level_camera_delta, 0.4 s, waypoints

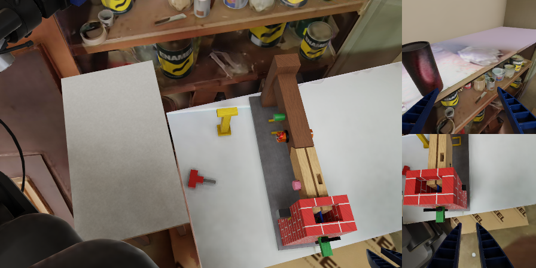R 304 594 36, -16 86 48, 99 12 11, 23. L -286 521 634, 45 18 88, 89 3 -46, 99. Camera 775, 0 91 41, 100 0 0

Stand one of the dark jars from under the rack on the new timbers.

R500500500500500500501 L435458560504476496501
